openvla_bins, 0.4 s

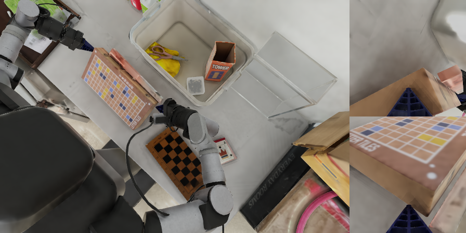R -82 -42 922, -70 -23 67, 1 -95 -32, 0. L -383 -318 957, 73 23 65, 68 -17 -71, 0. Camera 1019, 0 -13 -99

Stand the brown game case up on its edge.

119 136 115 130 124 125 0 119 135 115 124 131 129 0
